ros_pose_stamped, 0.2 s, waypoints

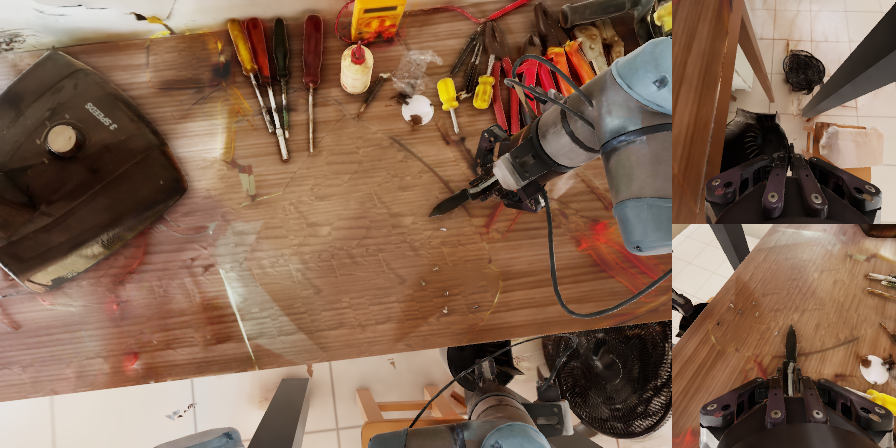R 517 -63 33, -15 25 -96, 86 50 0, 23. L 194 -75 -52, 2 -20 -98, -100 -10 0, 5. Camera 384 170 741, 11 -1 -99, -1 -100 0
right_pose: {position: {x: 0.5171, y: -0.0626, z: 0.0332}, orientation: {x: -0.493, y: -0.858, z: -0.074, w: 0.129}}
right_gripper: {position: 0.0232}
left_pose: {position: {x: 0.1945, y: -0.0749, z: -0.0523}, orientation: {x: 0.737, y: -0.668, z: 0.076, w: 0.068}}
left_gripper: {position: 0.0052}

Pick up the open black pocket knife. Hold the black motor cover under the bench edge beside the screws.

right_pose: {position: {x: 0.5172, y: -0.0625, z: 0.0332}, orientation: {x: -0.492, y: -0.858, z: -0.074, w: 0.129}}
right_gripper: {position: 0.0004}
left_pose: {position: {x: 0.1952, y: -0.0761, z: -0.0517}, orientation: {x: 0.738, y: -0.667, z: 0.077, w: 0.070}}
left_gripper: {position: 0.0000}
